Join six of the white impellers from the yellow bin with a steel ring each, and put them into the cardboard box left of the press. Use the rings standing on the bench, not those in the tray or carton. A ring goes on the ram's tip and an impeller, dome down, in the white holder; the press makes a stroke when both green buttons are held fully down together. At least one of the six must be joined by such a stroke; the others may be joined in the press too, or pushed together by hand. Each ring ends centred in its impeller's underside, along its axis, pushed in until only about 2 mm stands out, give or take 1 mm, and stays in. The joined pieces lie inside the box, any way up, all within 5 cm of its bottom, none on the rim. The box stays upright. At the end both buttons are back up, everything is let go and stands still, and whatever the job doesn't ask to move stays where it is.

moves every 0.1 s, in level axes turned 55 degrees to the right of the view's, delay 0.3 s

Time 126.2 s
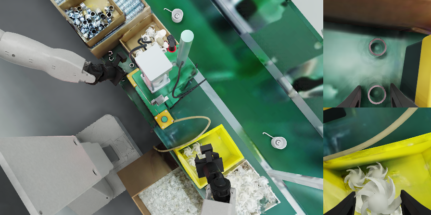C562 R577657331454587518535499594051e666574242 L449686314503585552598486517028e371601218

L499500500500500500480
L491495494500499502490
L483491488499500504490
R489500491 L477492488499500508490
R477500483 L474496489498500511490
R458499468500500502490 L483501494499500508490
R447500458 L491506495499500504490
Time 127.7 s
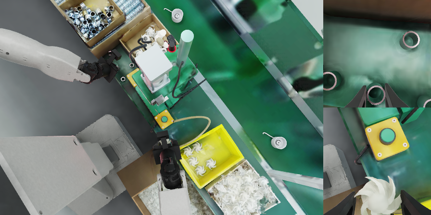C562 R540656305453586522539498592051e660586245 L439685310492586551599499517022e368596217

R413503490499500502490e434547547 L499489495500501500500
R406502496501501501490e423550546 L498479492
R398504492500502501490e412551546 L493477478505507500511
R389506487e401550546 L485481470509512501511
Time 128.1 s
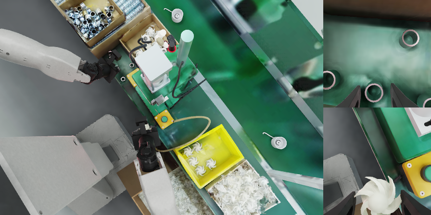C562 R518658297452585521540500591051e647600254 L440685310492586550599499516035e368595216

R382510490499503501490e390550543 L478484460510516502506
R374514493500505500490e379548540 L475486452510518502500e475427485
R374521497500507500490e376542537 L479487458509516501500e481435489
R373527499500508500490e374536534 L481488464508514501500e486443494
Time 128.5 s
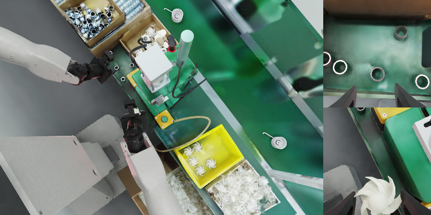C562 R498659298452585523543500590051e631611264 L438677303498581558600498507045e363584213

R384532501500507500490e385524534 L485492473505510501500e491459497
R396536504500506500490e396514533 L489494486503506501500
R414532505500505500490e413505531 L495492500504503500500
R432526507501504500490e431499527 L499496496
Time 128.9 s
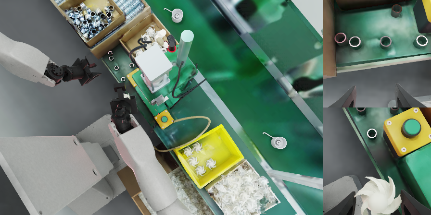C562 R478663298453585524546500589051e611619272 L432675288509575565599499487045e357564210

R449517508e448494523 L500498497
R466509509e466493517 L501498499
R482503509
R493504509
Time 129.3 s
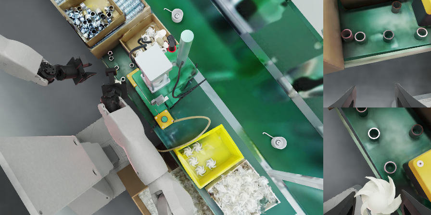C562 R458673299454585526550501586051e592621279 L430673286511573568599500484045e355558209

R495506507
R494505503
R494502500e495496505
R496500498e497496505
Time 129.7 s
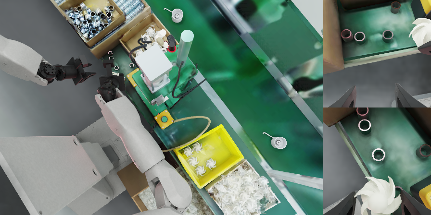C562 R451675303455585527551500586051e583620283 L430672286512573568599500483045e355558209

R499499501
R500499501
hold
hold
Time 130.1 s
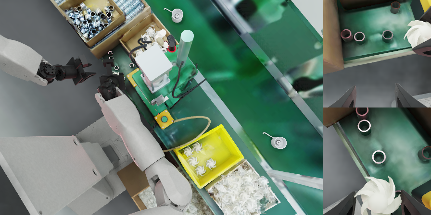C562 R450676303455585527551500586051e582619284 L430672286512573568599500483045e355558209

R495504503
R490507506
R486509508
R484507507
R485507507
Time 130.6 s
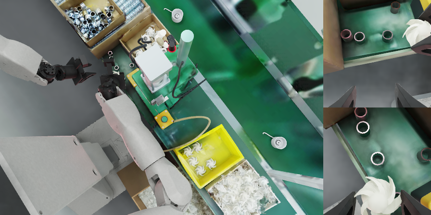C562 R449677304455585527551500586051e581619284 L430672286512573568599500483045e355558209

R487507507
R489507506
R491506505
R492506503
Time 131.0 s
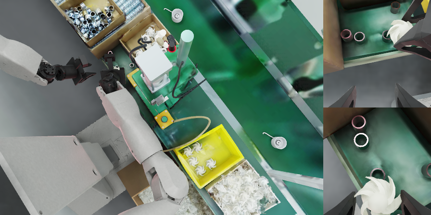C562 R444680307455585527551500586051e576619285 L430672286512573568599500483045e355558209

R492506504
R494506503498499496490
R496506501496499493490
R499503501495499490490
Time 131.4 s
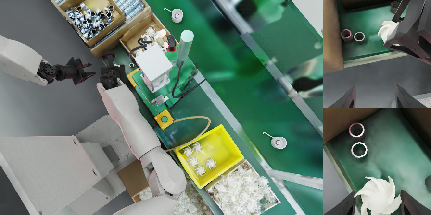C562 R440682309455585527551500586051e571619285 L430672286512573568599500483045e355558209

R502503502494500489490
R502502502496500493490
R501502501499500497490e495495505
R501502500e499495504
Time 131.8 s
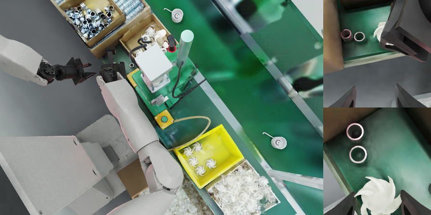C562 R439684309463590521551501586051e566618286 L430672286512573568599500483045e355558209

R501501502
R502501501
R502502500
hold
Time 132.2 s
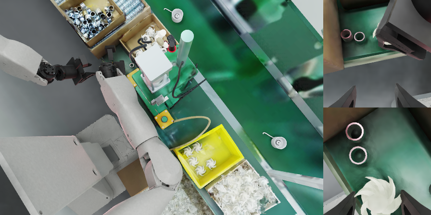C562 R439683310466592519551501586051e563616288 L430672286512573568599500483045e355558209

hold
R500500499500500500514
R500500499500500500512
R500500499500500500511
Re500495505
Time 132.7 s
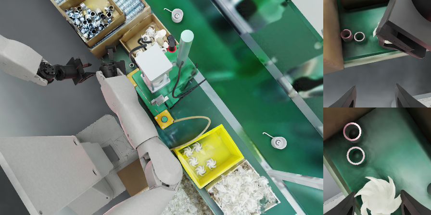C562 R439684310466592519551500586051e563616288 L430672286512573568599500483045e355558209

R502488500504500505500e513493507
R504474502508500511500
R516462495508499514500
R530462486505498514500
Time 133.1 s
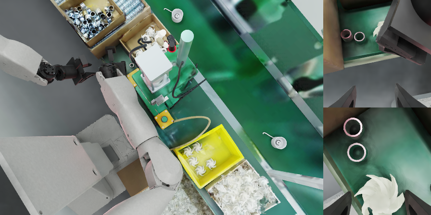C562 R439684309466592520550500586061e565616288 L430672286512573568599500483045e355558209

R541462476502496514500
R547463472500495513500
R550459469500494513500e574496482 L505498512497499501519
R553457465500494514500e577496475 L510496524494498501519
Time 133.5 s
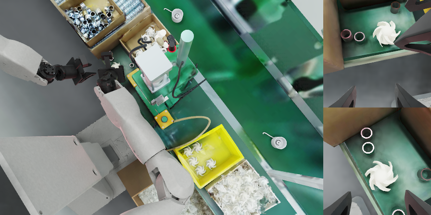C562 R445670305450582526548501588061e580614289 L430672286512573568599500483045e355558209

R560460469500495512500e580491471 L516492539492497501511
R569465469499495509500e584485467 L521490548492496500500
R580479483499496502500e584477467 L520495539492496500500
R589489497500498496500e583470467 L517498531494497500500
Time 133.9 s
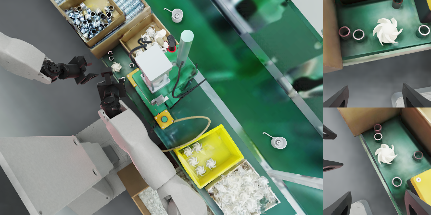C562 R459657296437574524542507591061e602611285 L431673290509578561599501485062e356561210

R596499508500499491500e580463467 L509505518497498500500
R601506513500499487500e577459466 L505510508
R600508517500500486500e571457466 L501511501
R597508520501500486500e565456467 L500509499
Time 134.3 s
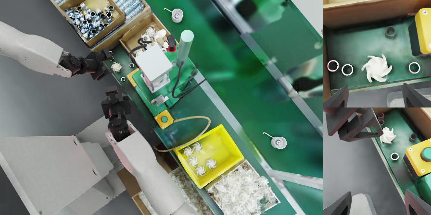C562 R478652291434572520538509592061e622606278 L439670304507583555599499489063e359574214

R584506519501501487500e553462471 L500505500
R569505516501501489500e541468475 L501504499
R547504511500501493500e527479482 L500502499
R526502506500501496500
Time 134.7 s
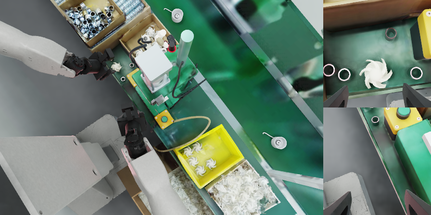C562 R503655295443580519537505593061e639597269 L438672306506584554599500490063e360578215

R508501501
R504500499
R502499499
hold
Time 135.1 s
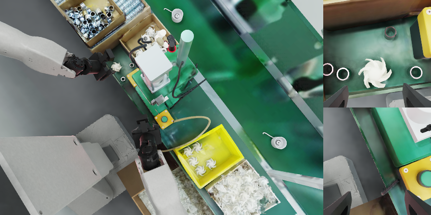C562 R519656299451585520539500592061e649589263 L439673305506584554599499490063e360578214

hold
hold
hold
hold
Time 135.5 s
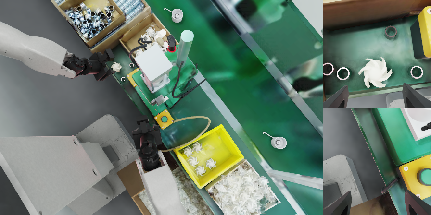C562 R520657299451585520539500592061e650589262 L439673305506584554599499490063e360578214

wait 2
R512499503499501500493 L501509507503500500500
R523498507498503500493 L501518513507499499500
R544498514497506499500 L502524513507499498500
R556498517495508499500 L504524508505500498500
R565499524494510498500 L502517505
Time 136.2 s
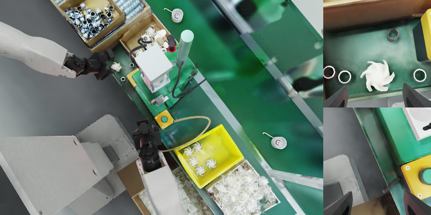C562 R522656298451585519539502592056e652587261 L438675307505582557600501490063e361580214

R566501530494512498500 L501512503
R561504538494512498500e516484476 L501508502
R556507542493512499500e509491486 L501505502
R552512545492512499500 L501503501501500500460
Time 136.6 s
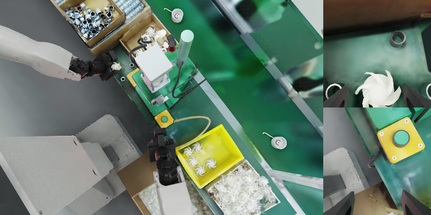C562 R542656304453587516547509588054e661578251 L438683310506578562600500491063e364587214

R549516540491511498500 L502501500500500500460
R543511542493511498500 L501500500500500500460
R537506542494510499500 L500499501500500500460
R524513528496506500500 L500499501500500500460
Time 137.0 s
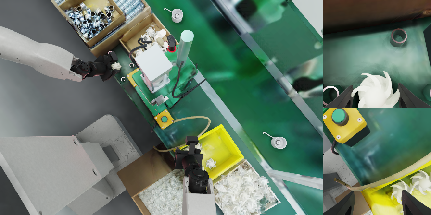C562 R563658319456589514560517578054e665573246 L439685311506578562600500491051e365589214

R515522517497504500500
R504523506
R498523500
R497518499
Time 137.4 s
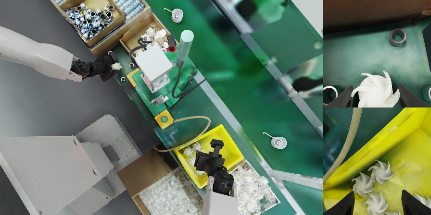C562 R577662334459590513569521569054e664573249 L439685311506578562600500491051e365589214

R498513501
R499509501
R499508501
R499506500
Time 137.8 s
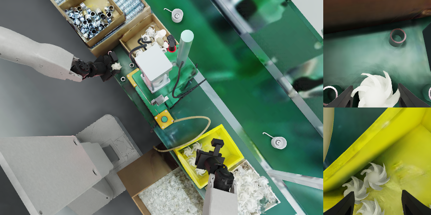C562 R577669334459590512569523568054e662576251 L439685311506578562600500490051e365589214

R499504499
R500503499
R500503499
R500502499
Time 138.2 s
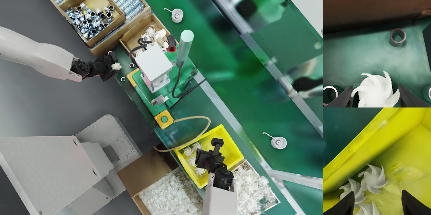C562 R577671335459590512569523568054e661577252 L439685311506578562600500490051e365589214

R500503499
hold
hold
hold
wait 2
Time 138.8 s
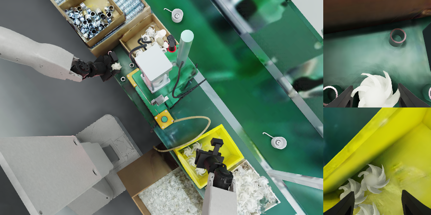C562 R577672335459590512569523568054e661577252 L439685311506578562600500490051e365589214

L499500501493500500490
L498500502486500501490
L499504500490500501490
L500508498497500501490
L501513494
L500515492497500500490
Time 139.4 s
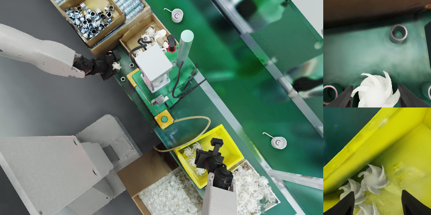C562 R577672335459590512569523568054e661577252 L439685311506585553600499490051e365589216

L499517490496500500490
L498519488495499500490
L498520487495500500490
L498518488496500500490
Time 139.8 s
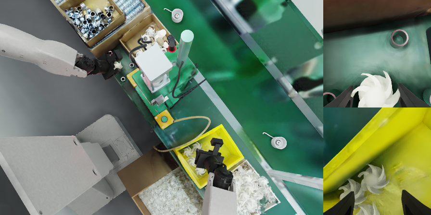C562 R577672335459590512569523568054e661577252 L439686312506584553600500490051e366591216

L498512490497500500490
L497507493
L497507493497500500490
L497508492497500500490
L497508492
L497508492
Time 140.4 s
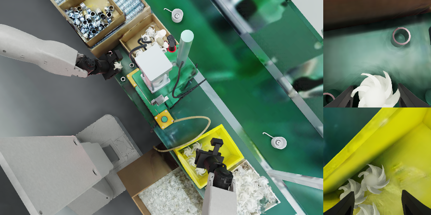C562 R577672335459590512569523568054e661577252 L439687312505585552600499491051e366591216

L497508492
L498508492
L498508493
L498508493
L498508493
L498508493
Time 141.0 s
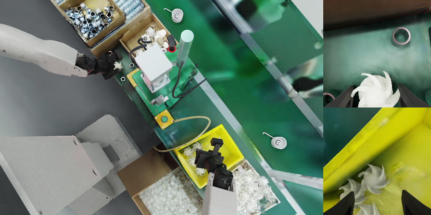C562 R577672335459590512569523568054e661578252 L439687312506585552600499490051e366591216

L497508493
L497508492
L497508493
R496509501 L498494496
R492518503 L499480499
R490523501 L501459511498499501490
R490522499 L500441528500498501490
R494516499 L501438552503499501490
R497512500 L501445563504499501490
R498507500 L502461552
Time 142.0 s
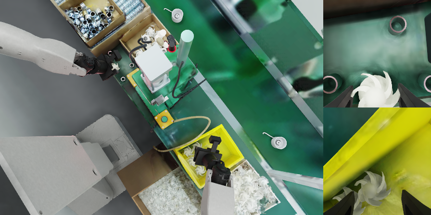C562 R574678335458590512569523568054e659580254 L439681309505590544600498492051e365588218

R500506500 L506470542e511517519
R500503500501500499460 L503480527e508511513
R500501500501500499460 L502488518
R501501500500500499460 L502491512
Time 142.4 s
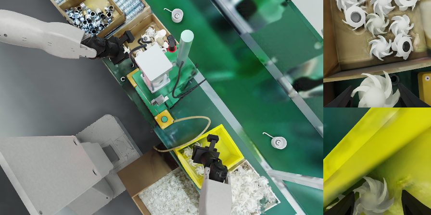C562 R573682335458590512569523568054e657583255 L439661330504588547600499493051e366589226

R502501499500500499460 L500491511501499501490
R501501500500500499460 L500494507
L501495505e499496505
R511499506 L500496504e497493504
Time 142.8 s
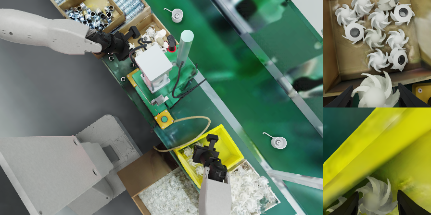C562 R572682335458590512569523569044e657583255 L440658335504589546600499493051e368592229

R521495513 L499495505
R524497515 L497493506
R523498515 L498493505
R514499509 L499497502
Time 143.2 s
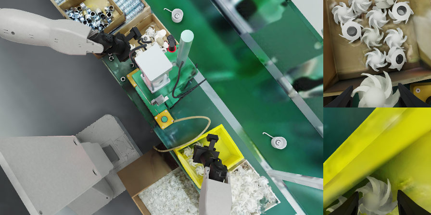C562 R573682336458590511568524569044e657583256 L441659334504589545600499493051e368592230

R507499506
R504499503500500501514 Le497493504
R503499502500501500509e501503497 Le498493504
R502499501500501500508 L499497502
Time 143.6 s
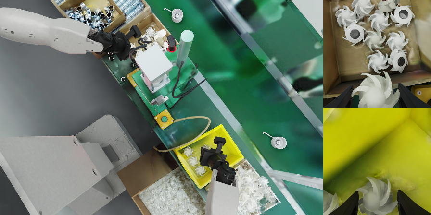C562 R579682340459590512569523569044e657582256 L440658336504589546600499493051e368591231

L500498501
R500500498 L501503498
L501503498
R500488500501501500500 L502501499
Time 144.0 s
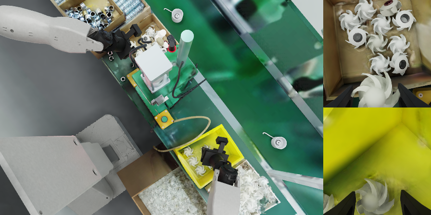C562 R580682341459590513570522568051e657582256 L439656337503588547600500494051e367589231

R499478500501501499500 L501500499
R500480495504505495511
R501486493507508492511
R498491487506508492506
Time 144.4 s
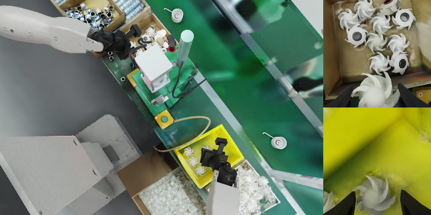C562 R581681340460591512570521568051e658582255 L440657336503588547600500494051e367589231

R499498482504507492500 Le498494503
R499498486503505495500 Le497493504
R498496493502503497500e503494498 L499498502
R500496497502503498500e502493502 L499497503
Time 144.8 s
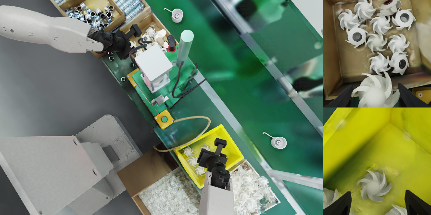C562 R582675339473593525579506561062e661580250 L440657336503588547600500494051e367589232

R499493501502502499500
R497492505 L501502498
R498496503
R498498501
